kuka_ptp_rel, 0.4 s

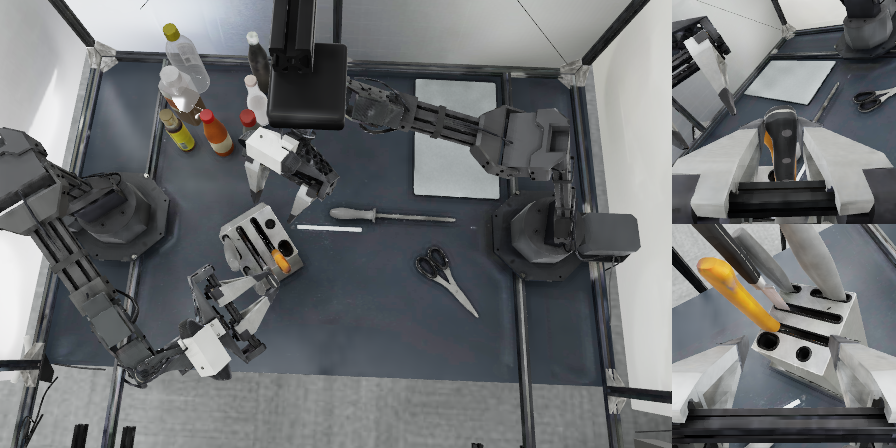R joints -12 27 -35 45 81 -71, -44 86 304, -65 35 -67, 48 88 -1, 62. L joints -53 6 9 80 92 -84, -173 85 323, 64 -74 -20, -74 -53 -41, 23. Camera -267 -27 1037, 26 1 -96, 5 -100 0

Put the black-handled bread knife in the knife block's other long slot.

R: GRIP(62.1)
L: PTP_REL {A1 0.00, A2 -0.27, A3 3.32, A4 -0.02, A5 -0.61, A6 -2.99}
L: GRIP(0.4)
